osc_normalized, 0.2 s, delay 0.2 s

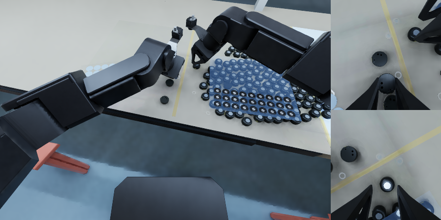R 656 -99 39, 25 25 -93, 73 -68 1, 40. L 604 -2 36, 49 -28 -82, -49 -87 1, 24. Base. Camera 217 24 422, 50 0 -87, 0 -100 0

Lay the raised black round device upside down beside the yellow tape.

[0.006, -0.011, -0.011, -0.003, 0.003, -0.005, 0.17, -0.001, 0.000, -0.002, 0.000, 0.000, 0.000, 0.73, 0.000, 0.000, 0.000]
